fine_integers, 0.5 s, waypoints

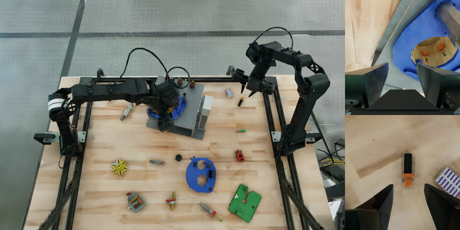R 267 -322 56, -29 22 -93, 45 89 7, 35. L 118 47 140, 10 -36 -93, 96 27 0, 41. Camera -310 19 1023, 43 1 -90, 0 -100 -1
26682,-32238,5586,-6246,-27230,-2192,3460,11833,4655,13972,17026,22439,-3248,4129

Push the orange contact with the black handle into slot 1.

25582,-31218,1379,-6671,-27038,-2037,3438,11832,4657,13985,17023,22435,-3253,4014
